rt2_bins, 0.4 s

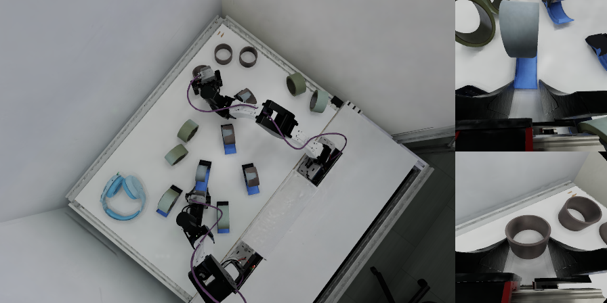R 640 -277 30, 85 -45 -28, -48 -88 -2, 83. L 325 133 23, 48 -78 -40, -85 -52 0, 55. Camera 292 -6 1184, 4 -6 -100, -78 -62 1

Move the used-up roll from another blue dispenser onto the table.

0 128 128 128 127 127 128 30 128 128 128 128 128 128 173
